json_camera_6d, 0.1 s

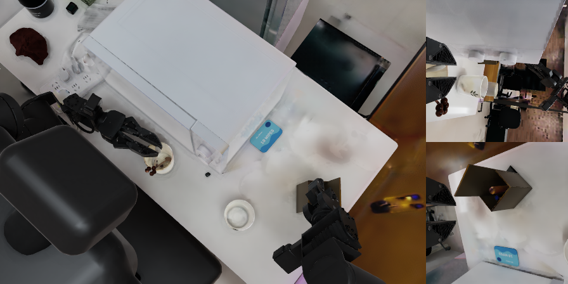R 251 105 898, 22 -30 93, -72 -70 -5, 23. L -153 19 1038, 89 46 -2, -44 84 -33, 19. Camera 1124, 0 -26 -97
{"right": {"position": [0.251, 0.105, 0.898], "rotation": [-0.661, 0.654, 0.368, -0.716, -0.696, -0.050], "gripper": 0.023}, "left": {"position": [-0.153, 0.019, 1.038], "rotation": [0.136, -0.296, -0.945, -0.438, 0.838, -0.325], "gripper": 0.019}}

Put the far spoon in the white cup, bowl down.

{"right": {"position": [0.251, 0.105, 0.898], "rotation": [-0.660, 0.654, 0.370, -0.717, -0.695, -0.049], "gripper": 0.023}, "left": {"position": [-0.156, 0.021, 1.038], "rotation": [0.145, -0.319, -0.936, -0.436, 0.829, -0.350], "gripper": 0.018}}
